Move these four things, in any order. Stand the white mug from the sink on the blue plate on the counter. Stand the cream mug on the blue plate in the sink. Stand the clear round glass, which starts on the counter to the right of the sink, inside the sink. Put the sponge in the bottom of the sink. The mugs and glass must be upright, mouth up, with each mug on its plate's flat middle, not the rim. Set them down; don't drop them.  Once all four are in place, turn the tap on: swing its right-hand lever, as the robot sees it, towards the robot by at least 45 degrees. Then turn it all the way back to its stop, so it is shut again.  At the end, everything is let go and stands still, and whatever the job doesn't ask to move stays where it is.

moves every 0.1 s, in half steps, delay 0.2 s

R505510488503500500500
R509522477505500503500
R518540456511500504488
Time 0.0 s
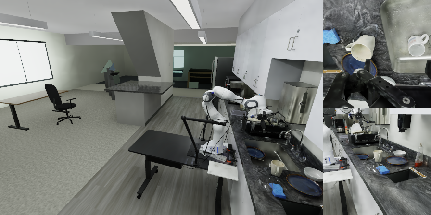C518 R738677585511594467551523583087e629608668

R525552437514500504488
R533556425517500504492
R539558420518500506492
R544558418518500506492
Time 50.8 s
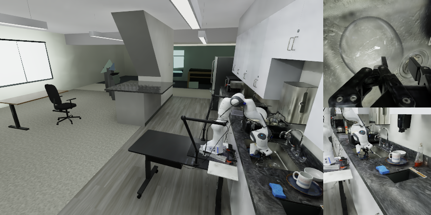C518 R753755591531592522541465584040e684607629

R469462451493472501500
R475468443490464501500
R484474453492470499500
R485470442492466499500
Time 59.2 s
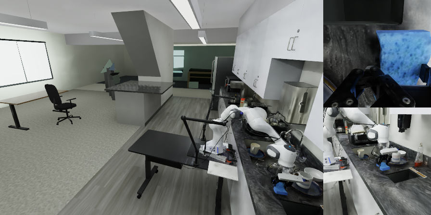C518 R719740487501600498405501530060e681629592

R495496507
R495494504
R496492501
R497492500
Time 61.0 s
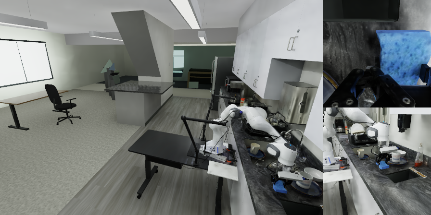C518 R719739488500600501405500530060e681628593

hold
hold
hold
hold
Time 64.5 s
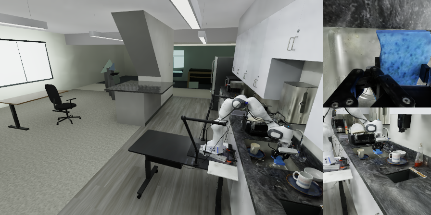C518 R773739566499600502404499528060e690611622

R558562537
R547580531
R539588525497504497490
R532592520497504497490
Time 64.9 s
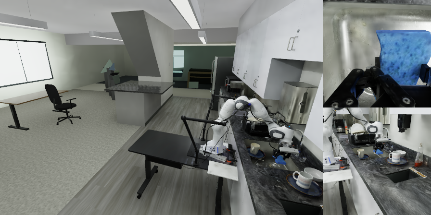C518 R781746574499600502404498527060e696615621

R526596515497504497490
R523598512496504498490
R522596510495504497490
R521596509495504497490
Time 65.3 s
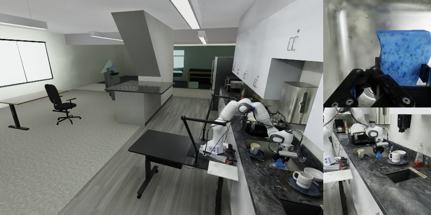C518 R785760578499600502404498527060e702621617

R518590506495504497490
R515578503496504498490
R513566500496504498490
R510546497493504498490
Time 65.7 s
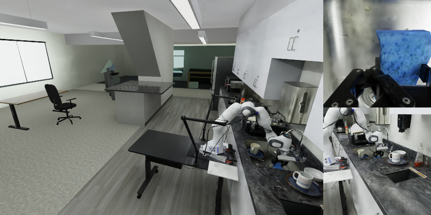C518 R787773581499600503404498528060e708628614

R508538494493504498490
R505530493493502498490
R504528492493502498490
R504526492493502498490
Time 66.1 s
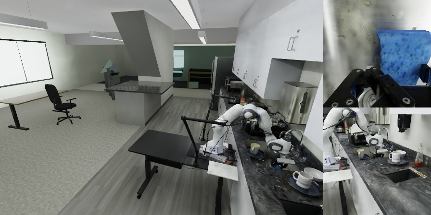C518 R788779581499600503404498528060e712632612

R501526492493504498490
R502524493495504497490
R502524493495502497490
R501520492495502497490
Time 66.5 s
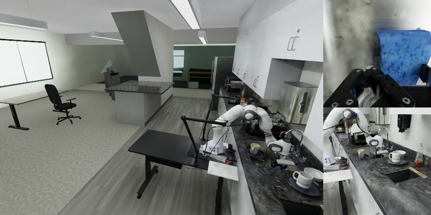C518 R788783581499600503404498528060e713634611

R501514492493502498490
R499510490493502498490
R499506490493502498490
R499504493493502498490
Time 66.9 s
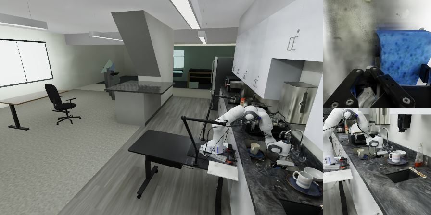C518 R788785581499600503404498528060e714636611

R499502493493502498490
R499504493493504498490
R497504497
R494502500
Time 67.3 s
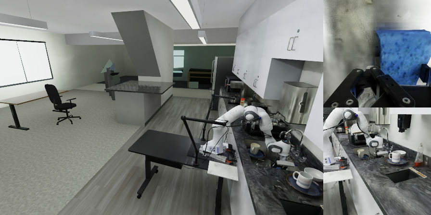C518 R789785580500600501404499528060e714636611

R494500502
R493498501
R493498501
R493496501
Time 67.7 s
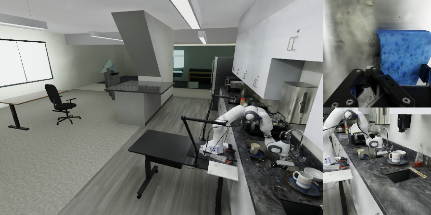C518 R789786580500600500404500529060e715636612

R494496502
R496496501
R496496501
R496494501501500502524
R496494501501500502524
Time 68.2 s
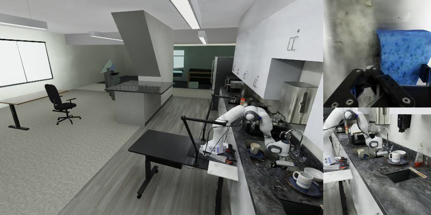C518 R789786580500600500404500529060e715636612

R497496500501500502524
R499496498500500500517
R500498500501500502507
R500498500
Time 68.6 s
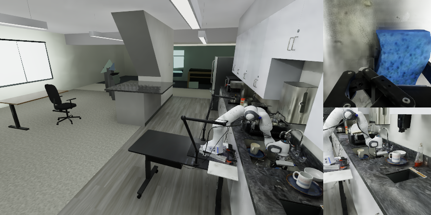C518 R788785580500600500404500529084e715636612

hold
hold
hold
hold
hold
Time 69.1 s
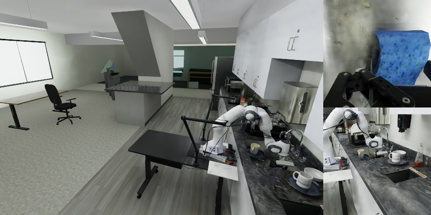C518 R788785580500600500404500530084e715636612

R504500502
R504472502
R504444499
R514400491500502494500
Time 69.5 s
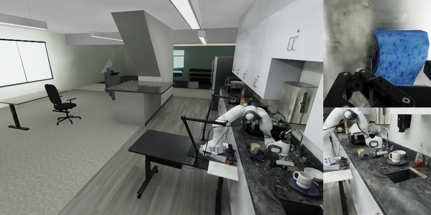C518 R788785581499600500404499530084e714634612

R521366485499506490500
R535352473500514484492
R543352467500520479492
R551360465501526476489
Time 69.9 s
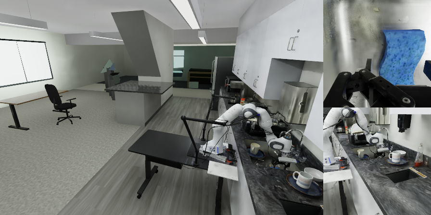C518 R793769577503600499405503531081e709628614

R557368462502528475495
R564372461504528473491
R570372459504528473495
R575372455502528472489
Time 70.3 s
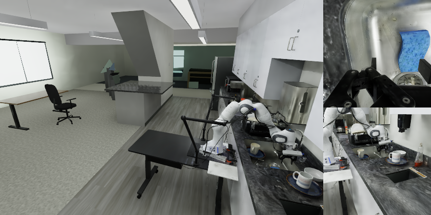C518 R801747570515599496411516542070e702621617

R577372455502530472495
R576376457504528473490
R576378457505528472495
R559412468506522479494
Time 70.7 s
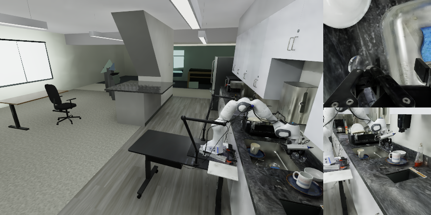C518 R811726562528596491420528553060e698617619

R541446481506516485500
R526480494506508492500
R518498500506506495500
R515504503506504495500
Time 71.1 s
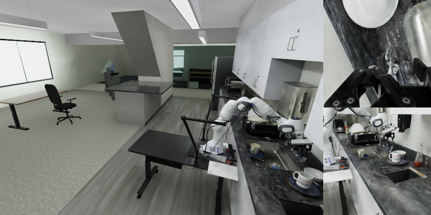C518 R817714557535593488427535559054e697616620

R514506504506504495500
R514506504506502495500
R514506504505502496500
R514506501
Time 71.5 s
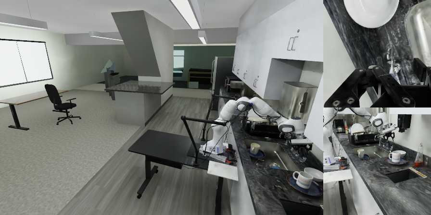C518 R817714557535593488428534560054e697616620

R513506500
R512504498
R509504498
R506502498
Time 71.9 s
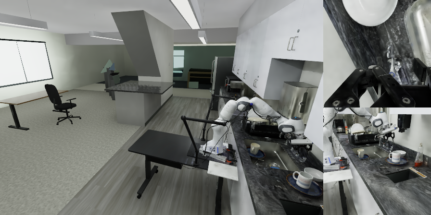C518 R818715558535593490429534562054e698616620

R504500499
hold
hold
hold
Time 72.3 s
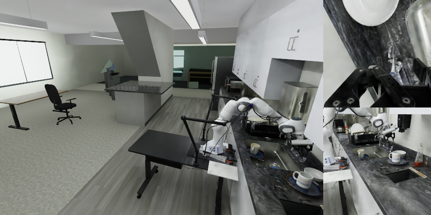C518 R818715558536593490429534562054e698617619

hold
hold
hold
hold
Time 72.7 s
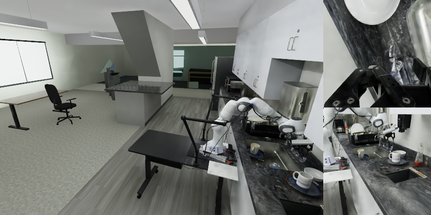C518 R819715558536593490429535561054e699617619

R502516496
R506530492
R515556487500500500493
R523574483500500500493
R527574482500500500488
R528566484498500501493
R522540486498500501495
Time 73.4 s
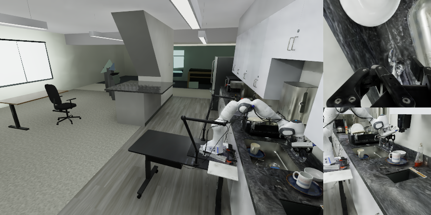C518 R821723557537593491429534561045e701620617

R515518487
R508502488
R504494489
R502494490496500501460
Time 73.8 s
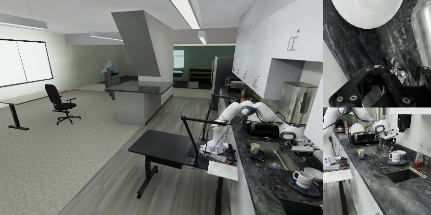C518 R823729556537593491429534562039e705624614

R499498493497500503460
R498500494497500503464
R497502497497500503474
R499502498498500501485
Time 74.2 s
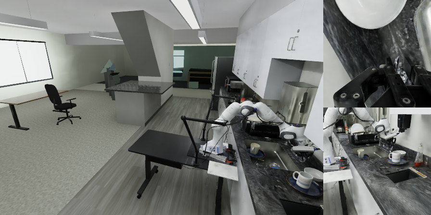C518 R824728555537592490429535561015e705624614

R499502498498500501485
R499502498498500501485
hold
hold
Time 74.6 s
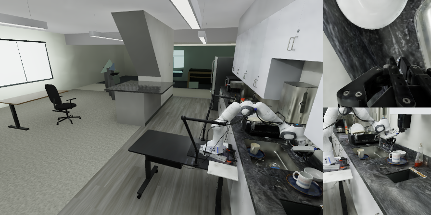C518 R824728555537592490429535561015e705624614

hold
hold
R493502504503508500490
R486502509507516499490
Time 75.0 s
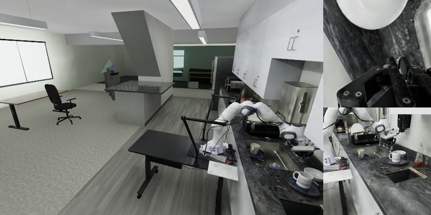C518 R824728555537593490429535561015e705624615

R477502517513532497490
R471502525517544496490
R467502533522552495490
R466502537523556491490
R467502541525558489490
